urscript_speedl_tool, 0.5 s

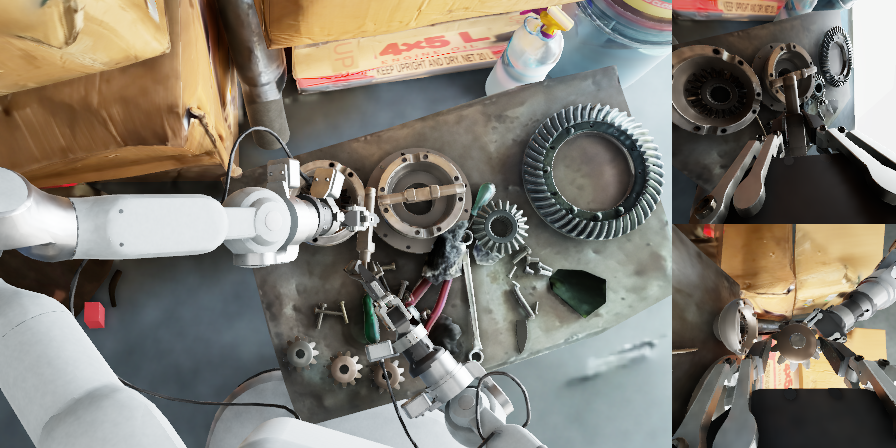R 42 1202 113, -58 -1 81, 1 -100 -1, 66. L 54 1208 199, 55 82 12, 83 -55 -6, 23. Camera 1399, 0 99 16, 100 0 0

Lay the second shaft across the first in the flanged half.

speedl(in_tool([0.063, -0.016, -0.056, 0.14, -0.07, 0.20]), a=5) # right
rq_move(193) # right
speedl(in_tool([0.000, 0.001, 0.001, 0.00, 0.00, 0.00]), a=5) # left
rq_move(255) # left
